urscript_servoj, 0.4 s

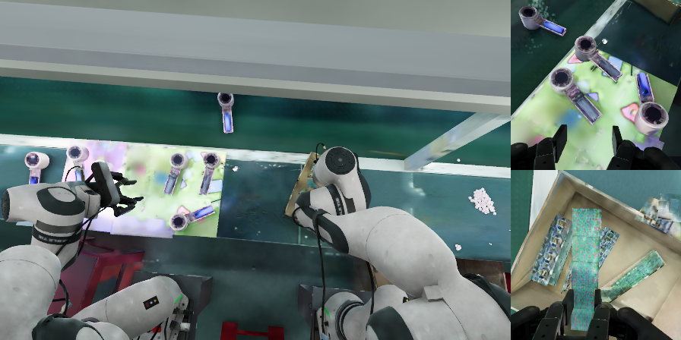R joints 73 2 -56 -153 -6 156 103, 419 -193 104, 7 -6 -100, -99 -14 -6, 28. L joints 30 -20 5 -164 -46 130 129, 329 392 174, 29 -50 -82, -86 -50 0, 56. Camera 170 4 1181, 25 2 -97, 8 -100 0
servoj([1.2661, 0.0332, -0.9813, -2.6659, -0.0996, 2.7296, 1.7995]) # right
rq_move(175) # right
servoj([0.5289, -0.3558, 0.0812, -2.8671, -0.8046, 2.2774, 2.2487]) # left
rq_move(96) # left

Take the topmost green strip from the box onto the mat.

servoj([1.2492, -0.0981, -0.9802, -2.6929, -0.2154, 2.6639, 1.8916]) # right
rq_move(255) # right
rq_move(95) # left
